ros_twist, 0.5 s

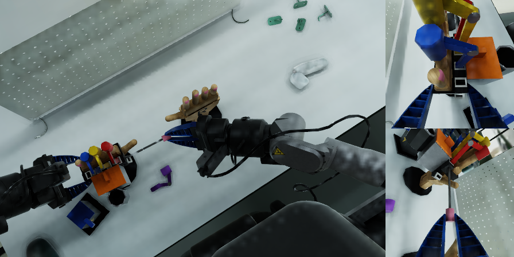R 356 -31 152, 55 76 -35, 61 -8 78, 15. L 394 200 149, -4 -72 -69, -100 9 -3, 54. Camera 189 9 1055, 17 -10 -98, -53 -85 0

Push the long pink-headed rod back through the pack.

right_twist: {linear: {x: 0.003, y: 0.042, z: 0.001}, angular: {x: -0.02, y: -0.01, z: 0.00}}
right_gripper: {position: 0.000}
left_twist: {linear: {x: 0.001, y: 0.001, z: 0.000}, angular: {x: 0.01, y: -0.01, z: 0.01}}
left_gripper: {position: 0.045}
